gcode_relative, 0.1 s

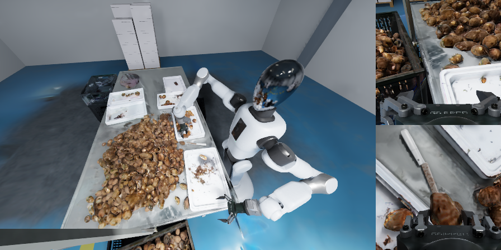R 380 -278 110, -11 12 -99, 74 68 0, 53. L 305 331 142, 79 -22 -57, -26 -96 2, 102. Camera 501 427 1052, -14 -66 -74, -98 21 0

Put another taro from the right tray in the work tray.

T1 G91 G1 X-3.9 Y26.9 Z-0.4 A-0.3 B-0.1 C2.4 S11.5
